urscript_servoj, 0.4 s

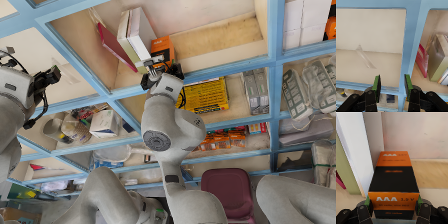R joints -17 -60 59 -145 11 173 40, 405 85 424, 96 15 -24, 16 -99 0, 68. L joints -45 -78 0 -131 52 97 -43, 254 344 627, 88 23 -41, 25 -97 0, 46. Camera -158 -197 1006, 51 34 -79, 10 -94 -33
servoj([-0.2912, -1.0506, 1.0339, -2.5268, 0.1874, 3.0140, 0.6931]) # right
rq_move(58) # right
servoj([-0.7830, -1.3632, 0.0043, -2.2822, 0.9105, 1.6940, -0.7464]) # left
rq_move(122) # left

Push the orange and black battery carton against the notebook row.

servoj([-0.3723, -1.0657, 1.1209, -2.3980, 0.1907, 2.9756, 0.7551]) # right
rq_move(175) # right
rq_move(124) # left
